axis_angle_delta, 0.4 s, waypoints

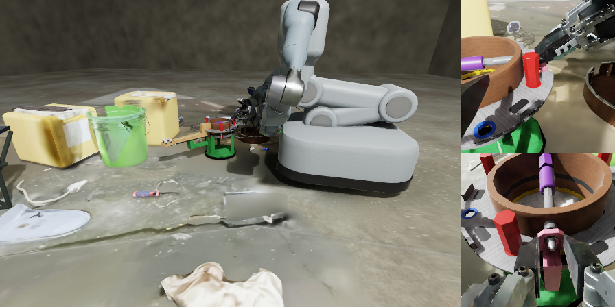R 344 -129 204, 56 67 -49, 76 -65 -2, 22. L 271 -61 233, 61 -77 -17, -78 -62 0, 100. Camera 43 1275 603, 20 -89 -40, -98 -22 0

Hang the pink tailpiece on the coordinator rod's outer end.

right position: 0.4 0.4 0.0; rotation: -0.33 0.10 0.94 0.1; gripper: 0.0
left position: 0.0 0.0 0.0; gripper: 10.1
